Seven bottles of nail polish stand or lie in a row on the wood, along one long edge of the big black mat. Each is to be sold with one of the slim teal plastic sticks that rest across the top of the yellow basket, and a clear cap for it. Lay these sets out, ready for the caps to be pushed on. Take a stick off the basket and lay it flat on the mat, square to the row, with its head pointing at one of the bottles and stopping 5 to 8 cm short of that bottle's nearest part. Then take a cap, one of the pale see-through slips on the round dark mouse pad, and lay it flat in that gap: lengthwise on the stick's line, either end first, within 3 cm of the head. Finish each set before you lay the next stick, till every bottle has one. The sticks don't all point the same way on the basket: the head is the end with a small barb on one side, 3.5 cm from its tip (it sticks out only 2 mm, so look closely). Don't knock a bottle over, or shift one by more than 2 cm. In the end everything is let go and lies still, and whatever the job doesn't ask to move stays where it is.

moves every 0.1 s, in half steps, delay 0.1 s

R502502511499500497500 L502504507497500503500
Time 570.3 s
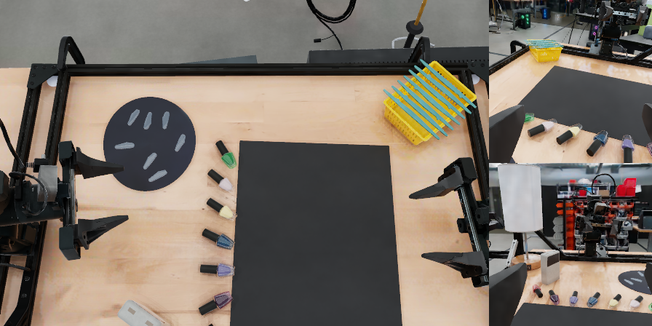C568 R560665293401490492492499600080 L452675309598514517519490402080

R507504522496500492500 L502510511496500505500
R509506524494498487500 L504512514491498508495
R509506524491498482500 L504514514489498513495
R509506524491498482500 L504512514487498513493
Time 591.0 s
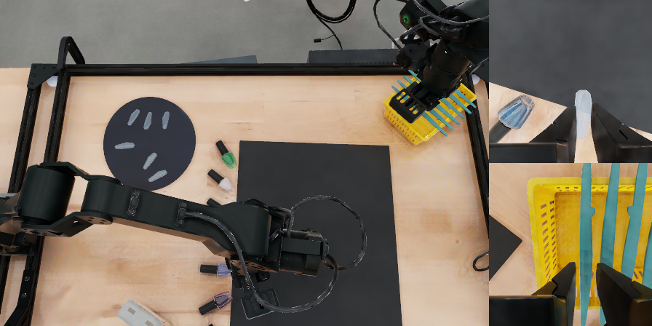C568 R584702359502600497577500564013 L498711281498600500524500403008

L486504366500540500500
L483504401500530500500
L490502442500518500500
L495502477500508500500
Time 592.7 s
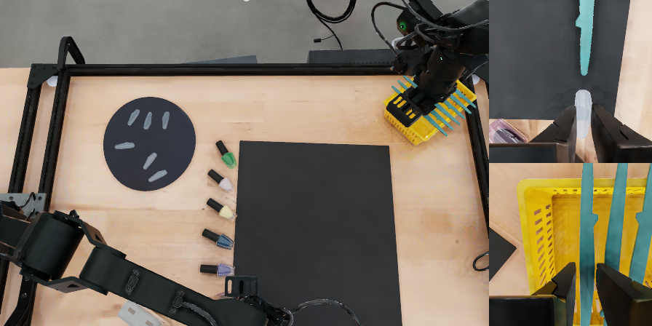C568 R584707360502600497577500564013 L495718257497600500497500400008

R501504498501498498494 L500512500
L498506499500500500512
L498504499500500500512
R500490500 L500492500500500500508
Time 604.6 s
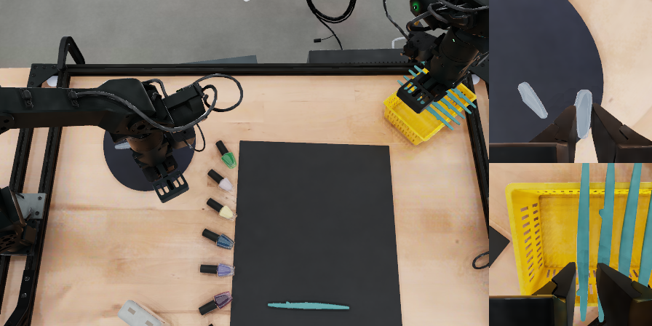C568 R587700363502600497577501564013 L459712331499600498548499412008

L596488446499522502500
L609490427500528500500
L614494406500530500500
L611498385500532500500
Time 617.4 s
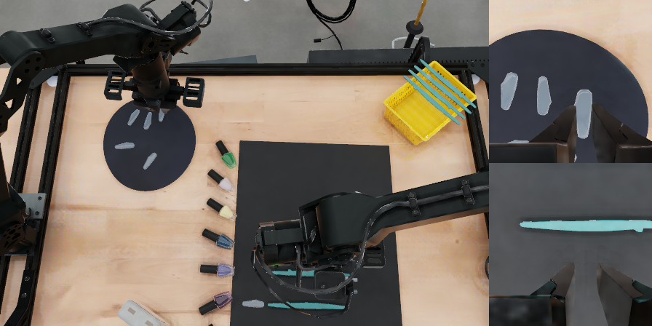C568 R531709289504600501400504503014 L457711363499600498599501489008

R500498506500504500500
R501496528500516500500
R505494559500534500500
R511492586500554500500
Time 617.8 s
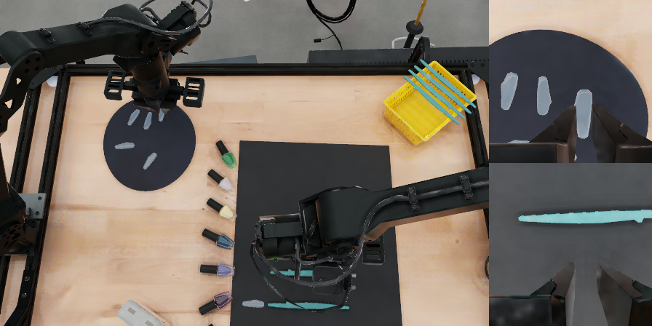C568 R531708293504600501401503510014 L457711363499600498599501489008

R520490608501568498500
R534488625500580500500
R549488637500590500500
R564488640500600500500
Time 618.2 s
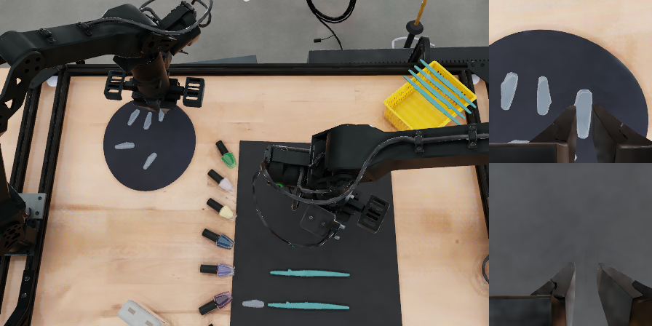C568 R537706315504600499417504556014 L457711363499600498599501489008

R578486638502606501500
R595486631500608500500
R604486622500608500500
R611488607500606500500
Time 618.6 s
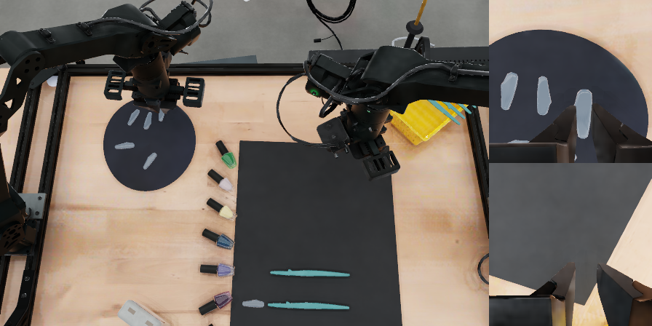C568 R553703342503600498477502597014 L457711363499600498599501489008

R615490590500600500500
R615490573500596500500
R607492557500586500500
R595494543498576499500
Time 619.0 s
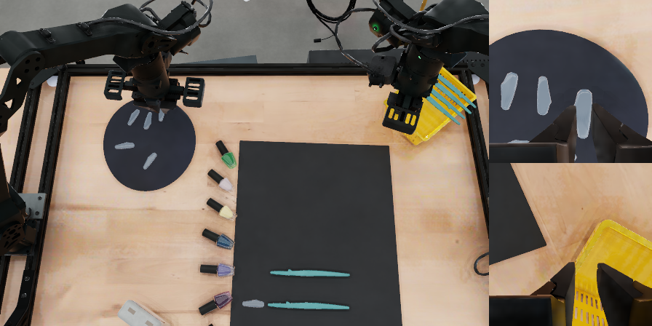C568 R575701359502600497544501590014 L457711363499600498599501489008

R578494531498562499500
R559496518500546500500
R533498509501526498500
R514500503501510498500
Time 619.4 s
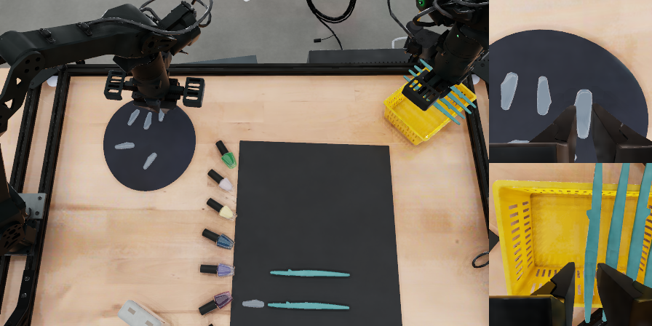C568 R590700365502600497576501565014 L457711363499600498599501489008

hold
hold
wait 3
L508498496500504500500
L530498485500516500500
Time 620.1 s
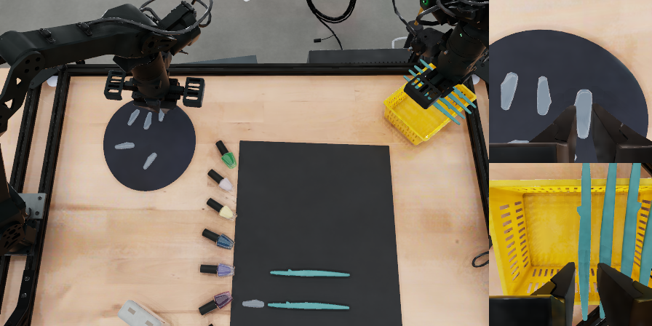C568 R590700365502600497577500564014 L457710363499600498599501488008

L560498466500532500500
L587498443500550500500
L604498419500564500500
L614498395500574500500
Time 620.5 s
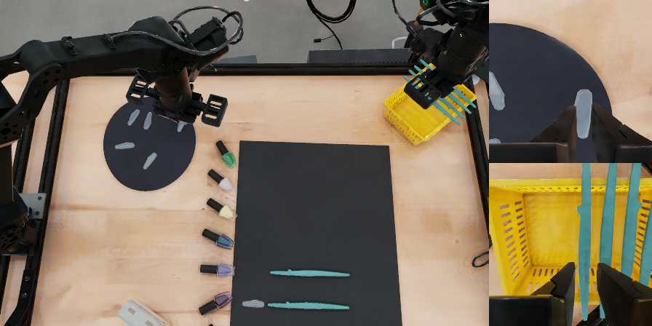C568 R590700365502600497577500564014 L470710355499600498593500464008

L615502372499580502500
L609502353500582500500
L597504339500584500500
L579506330500582500500
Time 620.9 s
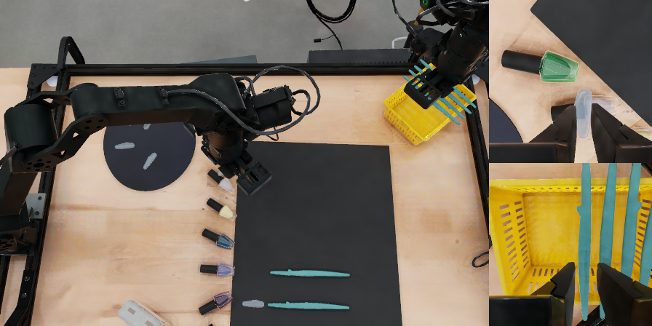C568 R590700365502600497577500564014 L492711328498600499560500420008

L561504333500576500500
L542506345500568500500
L526506367500556500500
L513506399499542502500
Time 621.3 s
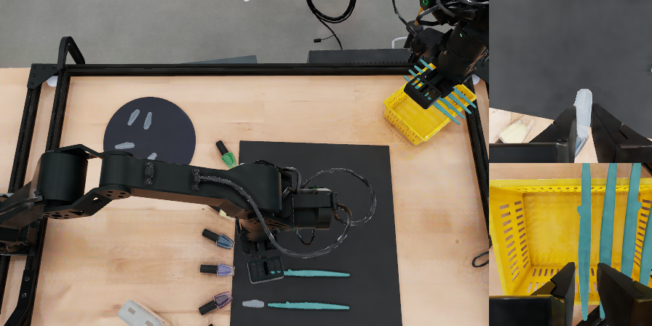C568 R590700365502600497577500564014 L503712296498600499513500401008

L506504439499526502500
L501502477500510500500
hold
hold
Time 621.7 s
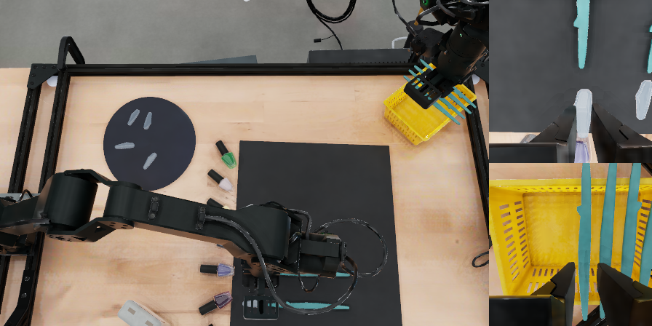C568 R590700365502600497577500564014 L504712285497600499497499400008

hold
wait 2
R500508500 L500508500
R497518501 L500520500
R500524500500498500500 L500524500
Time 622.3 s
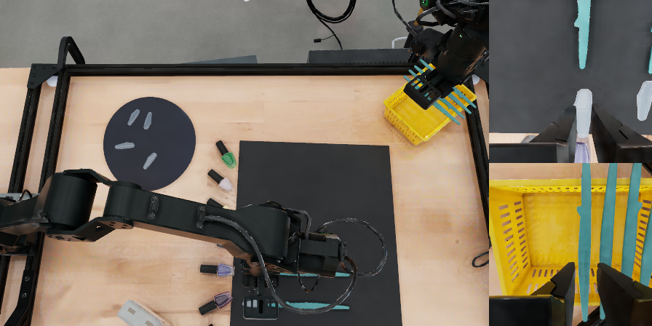C568 R590701365502600497577500564014 L504713285498600499497499400008

R500524500 L498526499
R500522500 L498522499
R500520500 L498522499
R500514500 L500514500
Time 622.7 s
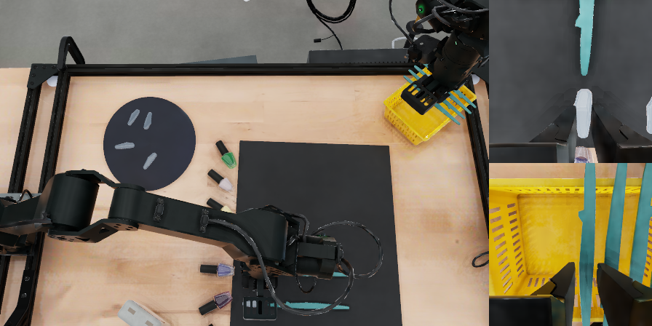C568 R590705365502600497577500564014 L504718285498600499497499400008

R500510500 L502510501
R500506500500500500493 L499506502500500500512
R500504500500500500493 L500504500500500500512
L500492500500502500508
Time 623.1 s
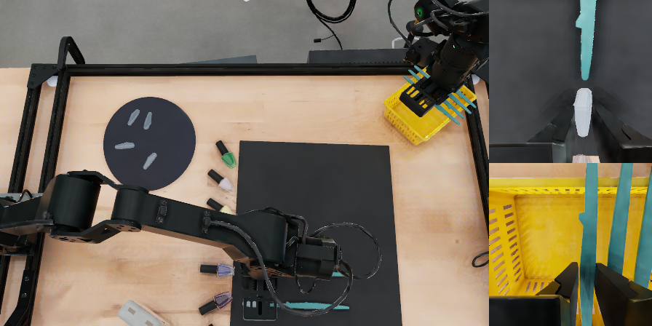C568 R590707365502600497577500564008 L504720285498600499497499400013

L500482500
L500482500
R500490500 L500480500
R500480500498500499506 L500476500
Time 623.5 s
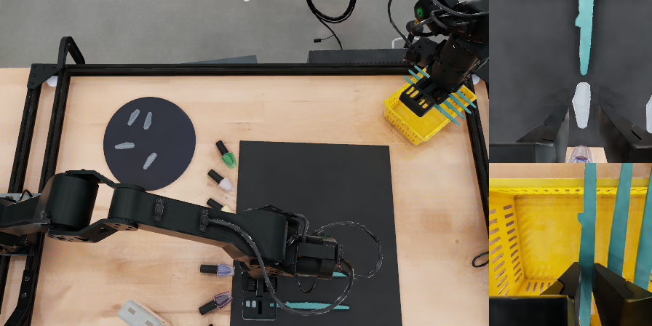C568 R590707365502600497577500564007 L504717285498600499497499400018

R500472500 L499476502
R500472500 L496480505
R500474500 L490484509
R499472502 L487484514
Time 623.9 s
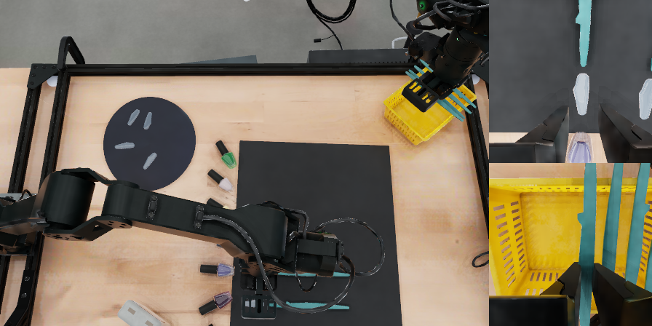C568 R590702365502600496577501564007 L503713286498600499497499400018

R500476500 L487486513
R500480500 L490490511
R500490500 L494496506
hold
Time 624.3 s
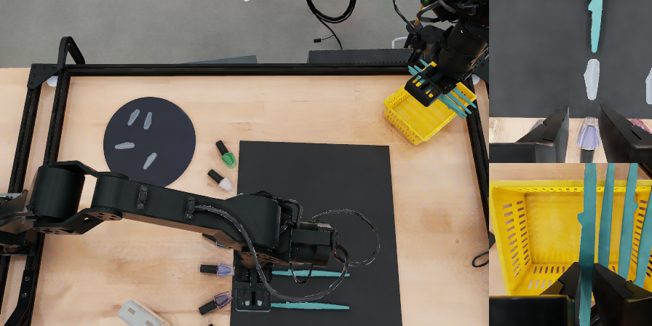C568 R590698365502600496577501564007 L501710288498600499497499400018

hold
hold
L496500511500494500500
L488498542502484501500
L472500581500470500500
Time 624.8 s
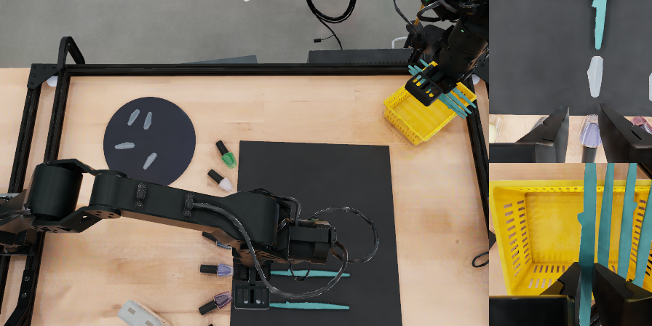C568 R590698365502600496577500564007 L500710290498600499499499400018

L453500615500454500500
L430502632500444500500
L409506638500436500500
L387512633500432500500
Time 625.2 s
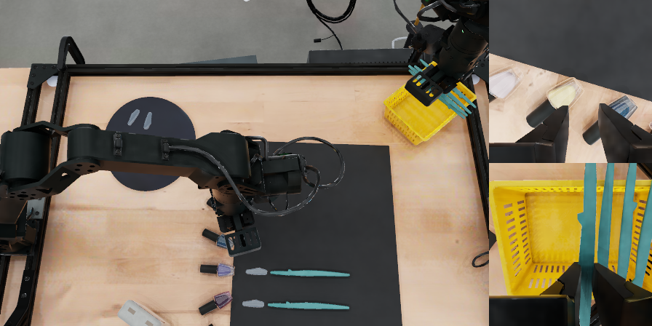C568 R590698365502600496577500564007 L490710313498600499531499405018

L375514618500430500500
L369518595500434500500
L374518571500440500500
L391518548500448500500
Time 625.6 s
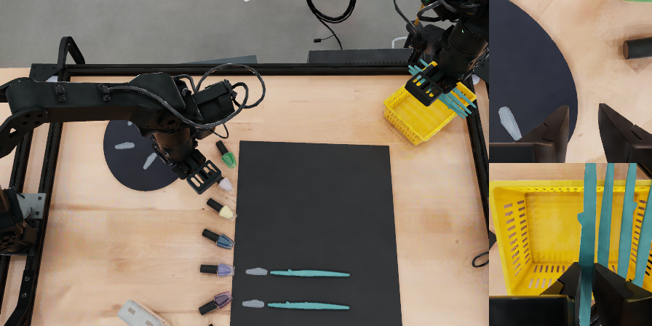C568 R590698365502600496577500564007 L465712335499600498571500429018

L416516529500460500500
L449510514500476500500
L479504506500492500500
L496500501
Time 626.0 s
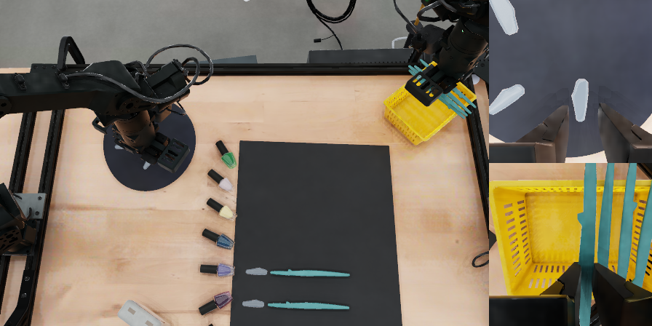C568 R590698365502600496577500564007 L451714341499600498586500448018

hold
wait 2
R494502498500498500500
R476504496500492500500
R451506490500486500500
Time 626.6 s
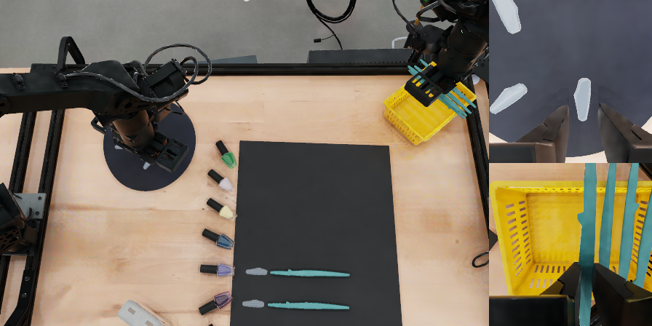C568 R589698365502600497576500565007 L450714341499600498586500448018

R427510479502480501500
R407514469502474501500
R395518456500470500500
R383520439498466499500
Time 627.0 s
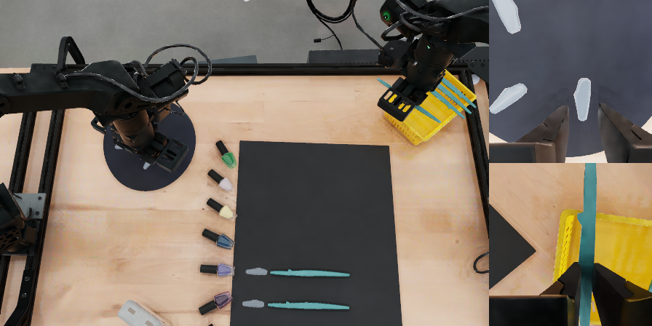C568 R574700360503600498565500576007 L450714341499600498586500448018

R377524420500464500500
R377526403500462500500
R384528389500462500500
R394528376500462500500
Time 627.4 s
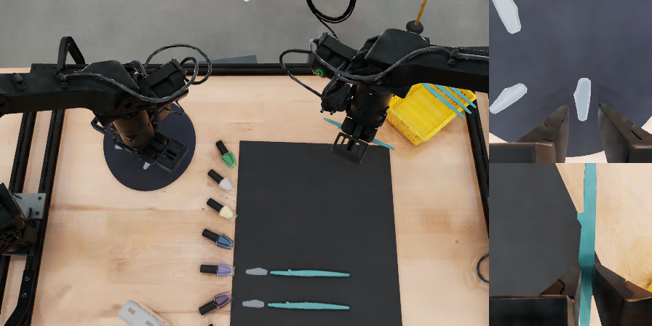C568 R550705343504600499543499590007 L450714341499600498586500448018

R408528367500464500500
R423528366500464500500
R441526370500468500500
R456524382500472500500
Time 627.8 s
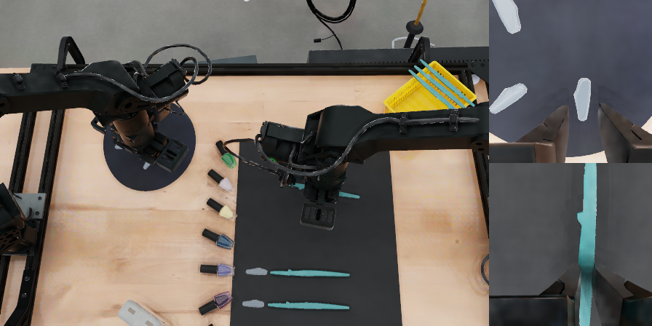C568 R533711317504600500518499598007 L450714341499600498586500448018

R470520401500478500500
R481514424500482500500
R489508456500490500500
R498504482
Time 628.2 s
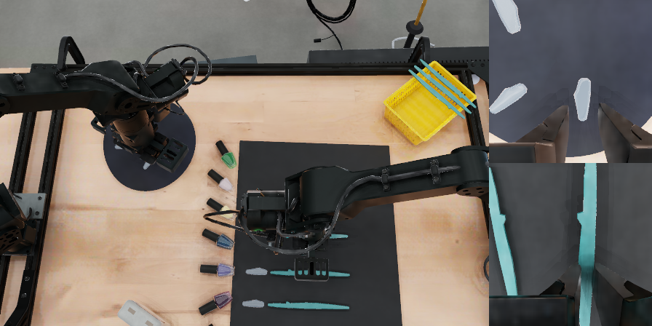C568 R527714299504600501503499600007 L450714341499600498586500448018

hold
hold
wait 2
R500512500 L500512500
R500524500 L502522501500502500500
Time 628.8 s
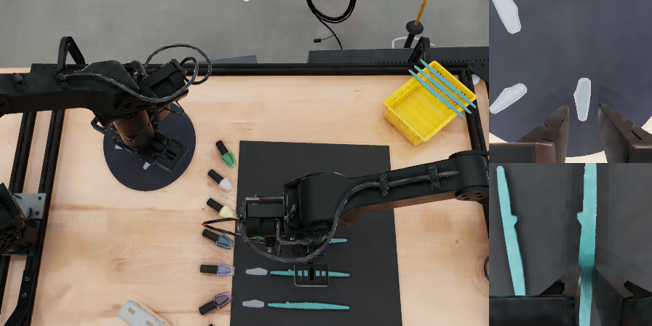C568 R527715298504600501502499600007 L450715341499600498586500448018

R500518500 L500518500
R500514500 L500514500
R500514500 L500514500
R500514500 L501514498
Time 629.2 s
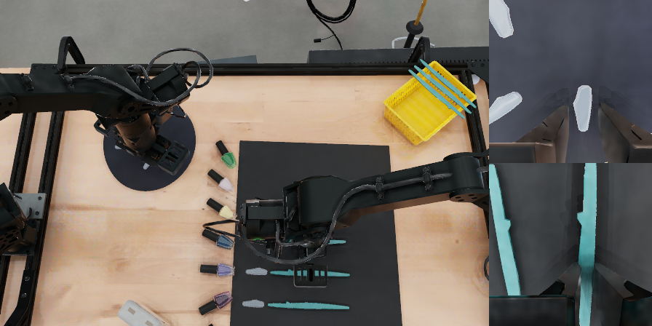C568 R527718298504600501502499600007 L451718341499600498585500448018

R500510500 L498510499
R500506500500500500514 L498506499500500500488
R500504500500500500506 L498504499500500500488
R501494498 L501502498500502500494
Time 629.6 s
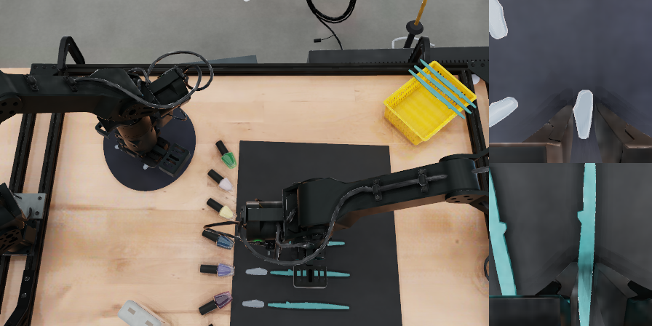C568 R527720298504600501502499600013 L451720341499600498585500448010

R502488501
R500488500
R499488502 L500488500
R499482502 L500478500
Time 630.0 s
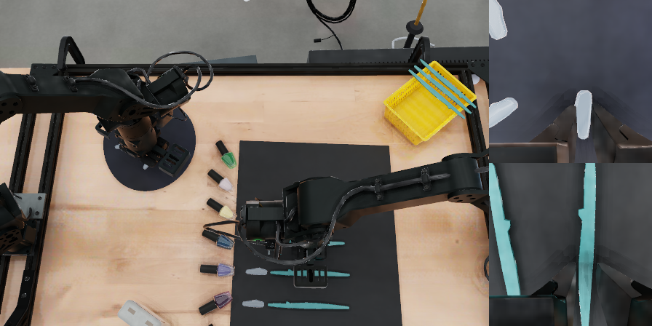C568 R527719298504600501503499600013 L451720341499600498585500447007

R503480503499518502500 L500470500
R505480504499534502500 L500470500
R506486506500544500500 L502474501
R508486509500542500500 L500480500
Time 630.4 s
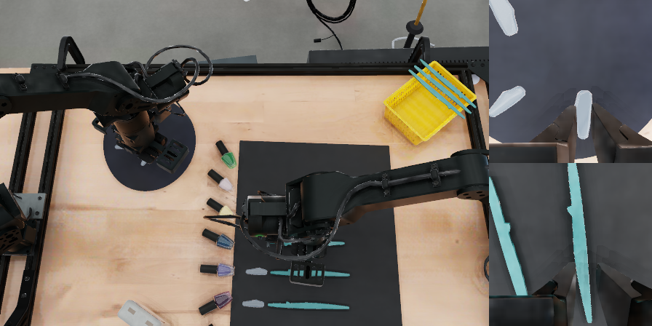C568 R528715299504600501518499598013 L451714341499600498585500447007

R504492506500568500500 L500488500
R502496501500596500500 L500496500
R500500500498610499500
R500500500500610500500
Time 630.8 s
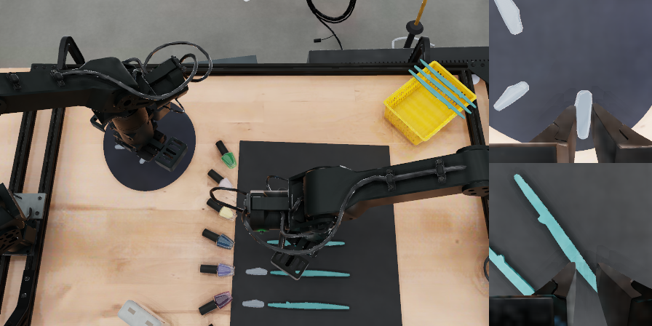C568 R529714299504600500565497576013 L451712341499600498585500447008

R500500500500608500500
R500500500500608500500
R501502503500592500500
R500500500500574500500
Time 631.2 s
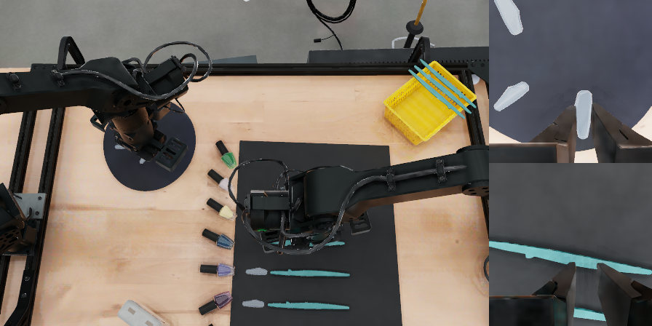C568 R529714299504600500599496511013 L451712341499600498585500447008

R500500500500538500500
R500500500500514500500
hold
hold
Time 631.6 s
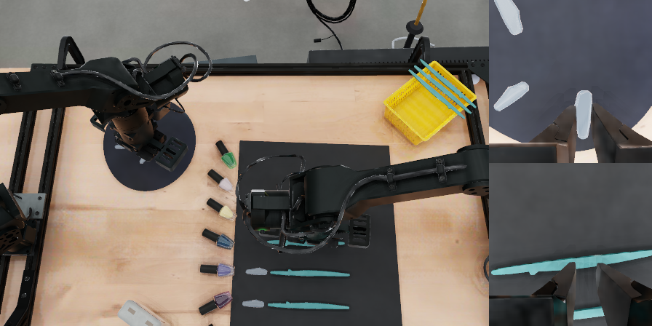C568 R529714299504600500599496487013 L451712341499600498585500447008

hold
R502498507500504500500
R505494529500518500500
R511488561500536500500
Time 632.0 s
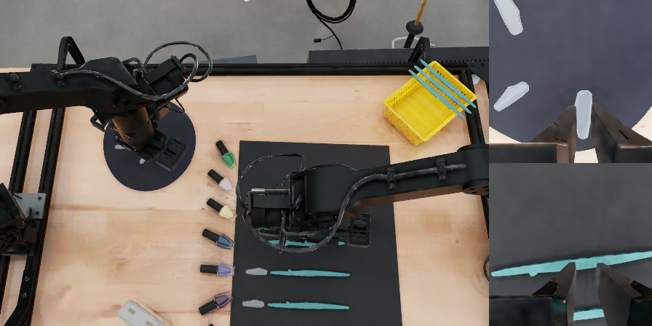C568 R529713300504600500599496485013 L451712341499600498585500447008

R524482591500556500500
R537478614500572500500
R551474629500584500500
R568474637500594500500
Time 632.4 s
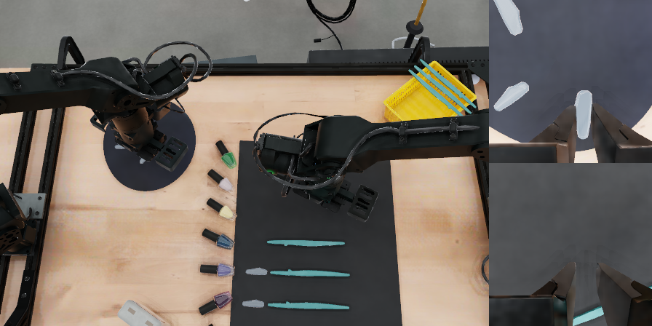C568 R534710319503600499584497446013 L451712341499600498585500447008

R586472639500602500500
R603472632500606500500
R616472624500610500500
R626474608500608500500
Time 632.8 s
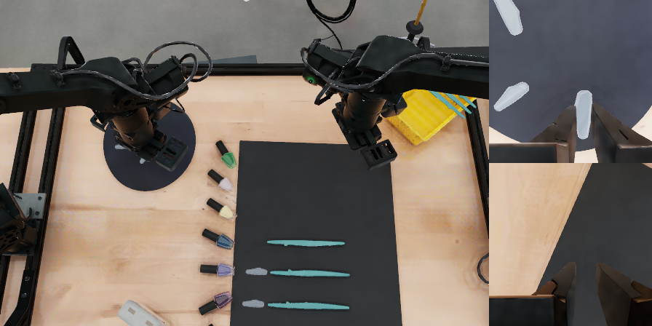C568 R551704346502600498528498404013 L451712341499600498585500447008

R629474592500604500500
R627476573501598498500
R619480555500590500500
R607484538500580500500
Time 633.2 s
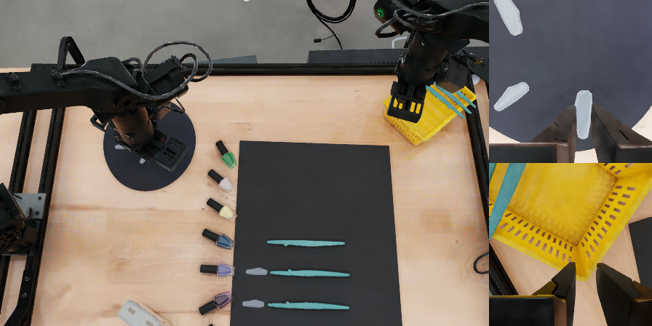C568 R576699364502600498458499409013 L451712341499600498585500447008

R588488526500566500500
R564490516500548500500
R537494508500528500500
R516498501498510499500
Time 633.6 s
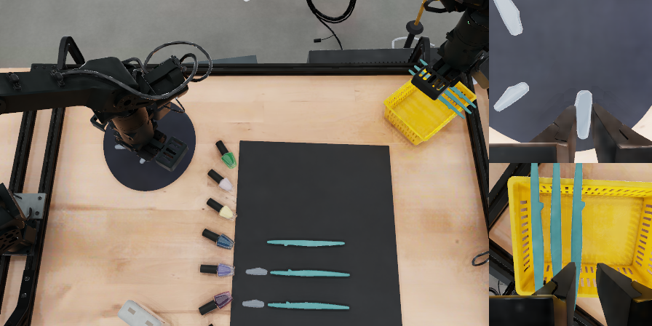C568 R592696369501600498425499434013 L451712341499600498585500447008

hold
hold
hold
hold
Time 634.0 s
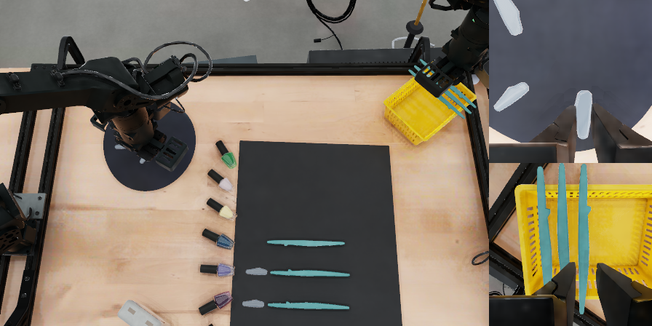C568 R593696369501600497423499436013 L451712341499600498585500447008

hold
L509498499500504500500
L534494494500514500500
L565490484500530500500
L594488473500544500500
L614488456500556500500
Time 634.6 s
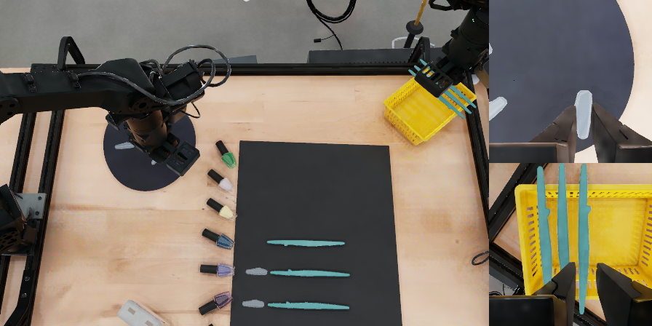C568 R593696369501600497423499436013 L459711339499600498576500436008

L627490437500562500500
L628494417500566500500
L623498400500566500500
L609504389499564502500
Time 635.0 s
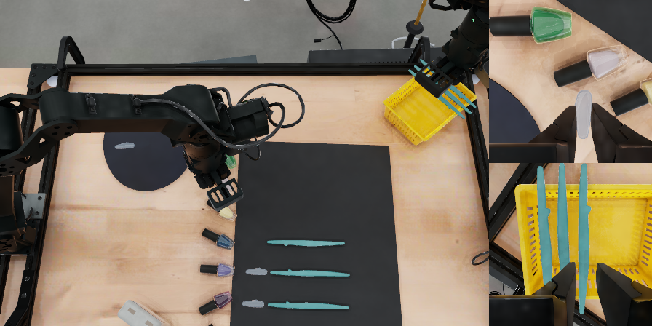C568 R593696369501600497423499436013 L484710325499600499542499409008

L591508387499558502500
L569510397500550500500
L547510417500538500500
L528506448500524500500
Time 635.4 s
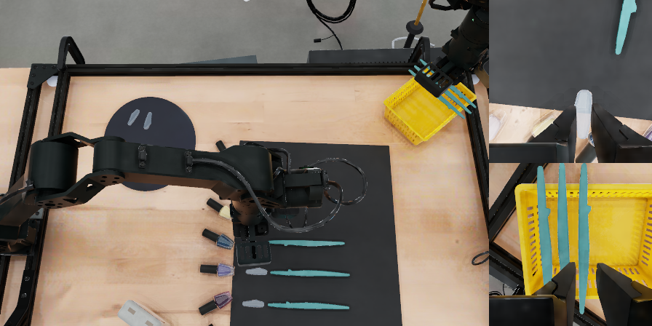C568 R593696369501600497423499436013 L501712304498600499505499400008

L511502480500510500500
hold
hold
hold
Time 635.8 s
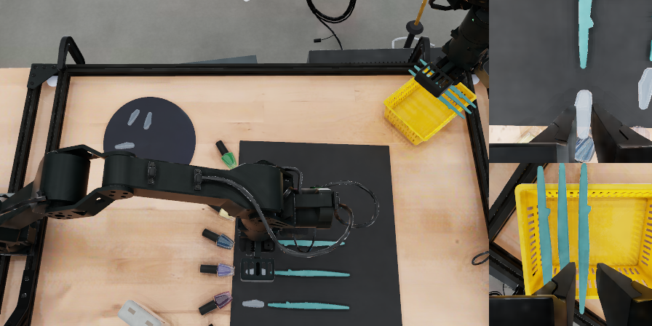C568 R593696369501600497424499436013 L503712299498600499497499400008

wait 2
R498510499 L498510499
R497522501 L497520497
R498528499 L499524497
R497528501 L501524498
